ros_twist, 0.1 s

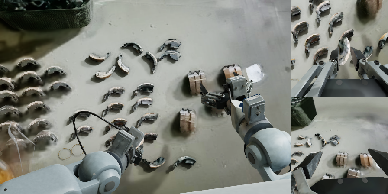R 413 -197 219, 79 15 -59, 17 -98 -1, 101. L 275 48 80, 32 -32 -89, -63 -78 5, 25. Camera 113 43 1194, 27 -3 -96, -12 -99 0

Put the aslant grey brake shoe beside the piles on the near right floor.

right_twist: {linear: {x: 0.000, y: 0.000, z: 0.000}, angular: {x: 0.00, y: 0.00, z: 0.00}}
right_gripper: {position: 0.101}
left_twist: {linear: {x: -0.055, y: -0.046, z: 0.005}, angular: {x: -0.03, y: 0.02, z: -0.11}}
left_gripper: {position: 0.000}
